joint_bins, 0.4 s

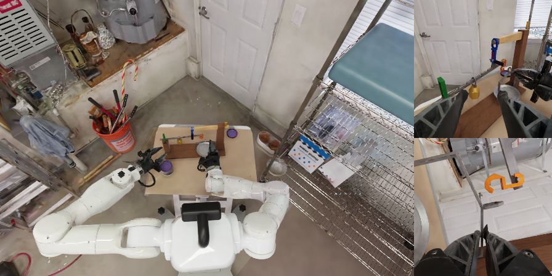R joints -42 -56 -4 -97 16 51 -57, 540 -60 137, 100 7 -1, 2 -21 98, 3. L joints 89 12 -61 -125 -82 -12 -7, 424 194 240, 72 -62 -30, -65 -76 0, 43. Camera -99 3 1283, 50 -3 -86, -3 -100 2

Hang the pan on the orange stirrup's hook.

132 124 128 137 128 124 133 0 128 128 128 128 128 128 128 132
